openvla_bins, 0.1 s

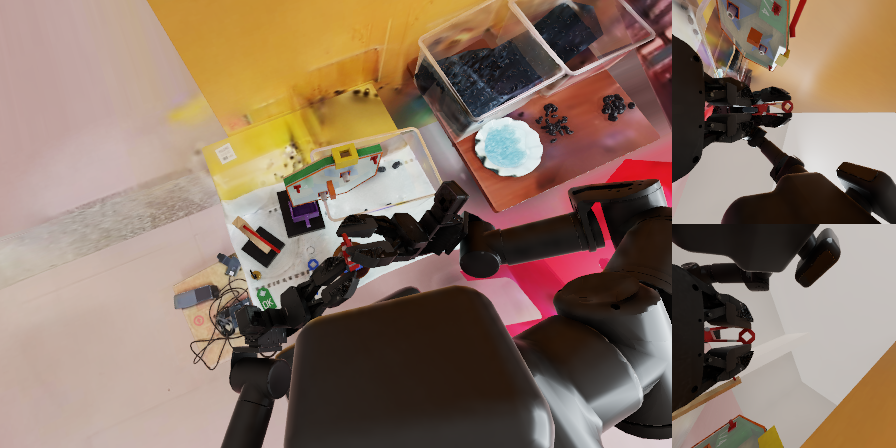R 21 30 558, -84 4 -54, -41 -72 57, 30. L 23 91 632, 72 -62 -32, 42 75 -51, 12. Camera 900, 1 -27 -96

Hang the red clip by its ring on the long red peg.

128 129 127 128 127 127 0 128 128 128 128 128 128 130
